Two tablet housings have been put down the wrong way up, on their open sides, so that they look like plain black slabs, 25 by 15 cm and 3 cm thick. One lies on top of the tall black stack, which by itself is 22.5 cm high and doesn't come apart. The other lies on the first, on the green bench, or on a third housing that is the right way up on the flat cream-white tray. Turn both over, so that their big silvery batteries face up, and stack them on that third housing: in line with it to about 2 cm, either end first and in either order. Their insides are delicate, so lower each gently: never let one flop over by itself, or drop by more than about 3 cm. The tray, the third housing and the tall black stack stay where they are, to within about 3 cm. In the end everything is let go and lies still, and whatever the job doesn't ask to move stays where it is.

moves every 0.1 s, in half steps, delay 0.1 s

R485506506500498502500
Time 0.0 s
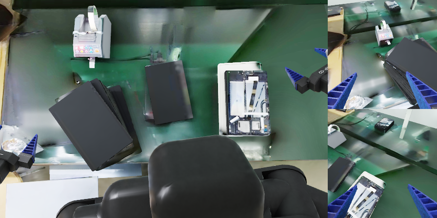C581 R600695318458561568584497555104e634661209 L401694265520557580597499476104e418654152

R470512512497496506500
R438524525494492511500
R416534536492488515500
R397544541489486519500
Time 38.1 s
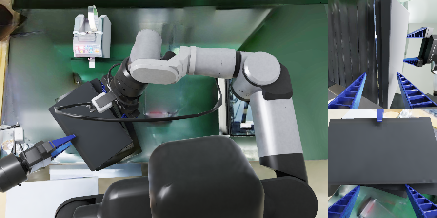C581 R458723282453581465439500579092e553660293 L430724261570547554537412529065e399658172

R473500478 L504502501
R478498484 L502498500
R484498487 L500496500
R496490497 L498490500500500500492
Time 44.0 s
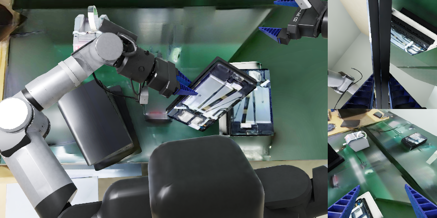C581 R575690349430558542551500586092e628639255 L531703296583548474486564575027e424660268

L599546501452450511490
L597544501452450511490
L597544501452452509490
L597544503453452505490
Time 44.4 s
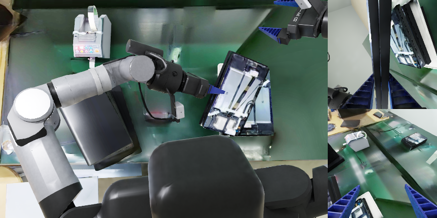C581 R575690349430558542551500586092e628639255 L552713296587547489459584535027e434659273

L581540502461458504490
L566534502469466503490
L542520504482478501490
L521510505492490501490
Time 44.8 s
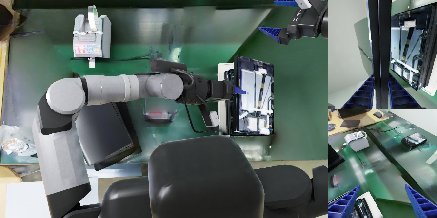C581 R575690349430558542551500586092e628639255 L567720295588547499453588501027e445658276

L506502511498494500490
L501498508
L499498508
L499498506
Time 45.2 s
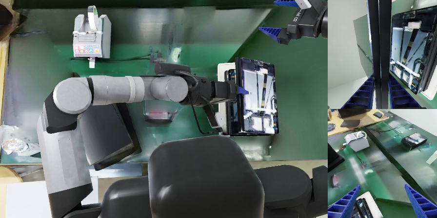C581 R575690349430558542551500586092e628639255 L568720296588547500453588499027e448658277

L499498506
L497498506
L497498506
L499500506
L499500506
L499498504
L499498504
L499498504
L499498504
L504506503
L508514501
L514528500
L516536500
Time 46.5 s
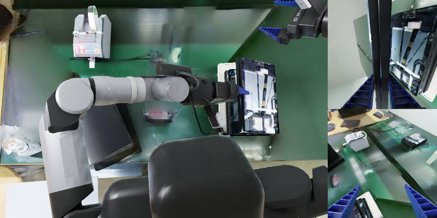C581 R575690349430558542551500586092e628639255 L569723296588547500453588499027e449660277

L512534500
L508528501
L504520503502500500514
L500514502
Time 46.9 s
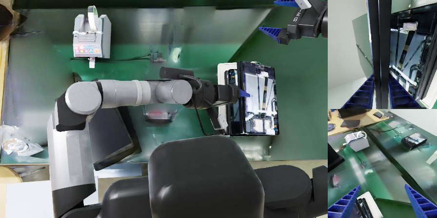C581 R575690349430558542551500586092e628639255 L571729296588547501453588499028e451665276

L498512502500500500508
L496516501
L494520501500500500504
L492524501
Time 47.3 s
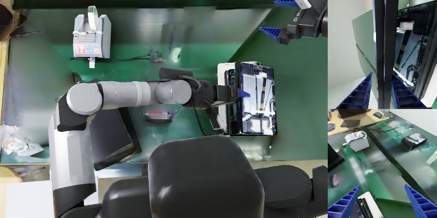C581 R575690349430558542551500586092e628639255 L570731296588547501453588499039e451668275

L492526499502500500506
L492526499
L494526499500500500506
L496526499500500500505
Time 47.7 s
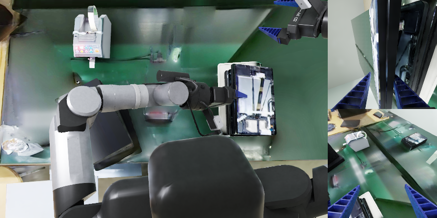C581 R575690349430558542551500586092e628639255 L569736296588547501453588499047e450673274

L492520499500500500505
L488514498
L480510499
L473506502
